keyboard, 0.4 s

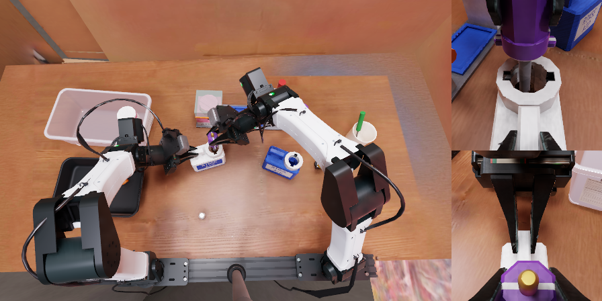R -45 636 276, -83 50 -24, -28 0 96, 26. L -105 691 255, 85 47 25, 28 0 -96, 14. Camera 801, -1 94 35, 100 1 0

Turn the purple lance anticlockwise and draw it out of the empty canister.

R> r11 x26 L> x14
